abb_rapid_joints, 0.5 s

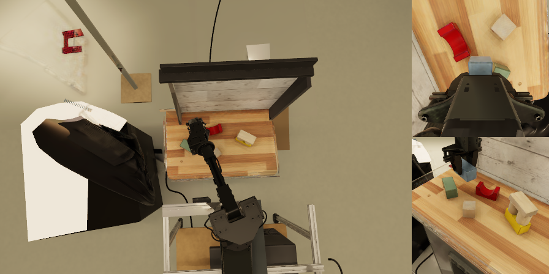R joints 19 12 18 0 59 122, 305 103 87, 1 -1 -100, -97 25 -1, 29. Camera 172 86 910, 16 -1 -99, -5 -100 0
MoveAbsJ [18.5,12.4,18.2,0.5,58.9,122.2], vmax, fine, tool0;
g_MoveTo 28.9;

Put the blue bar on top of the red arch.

MoveAbsJ [10.4,16.2,14.8,0.4,58.5,96.0], vmax, fine, tool0;
g_MoveTo 18.3;
